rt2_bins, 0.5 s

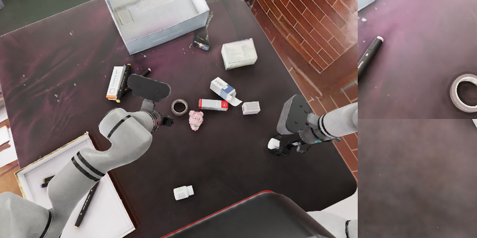R 161 -316 29, 6 22 -97, 67 -73 -12, 45. L 375 -25 54, 28 -26 -92, -68 -74 0, 27. Camera 156 1 751, 26 -10 -96, -40 -92 -1

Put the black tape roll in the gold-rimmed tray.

0 128 127 127 127 128 128 59 130 116 126 127 127 130 149
